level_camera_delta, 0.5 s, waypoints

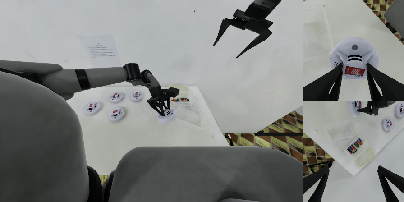R 280 114 378, -34 94 -2, -72 -25 65, 90. L 63 367 281, 40 78 -47, -65 -12 -75, 43. Base. Camera 494, -1 72 70, 100 1 0

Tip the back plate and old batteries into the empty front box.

R500496500501501499500 L540450460455492465457 B500500500
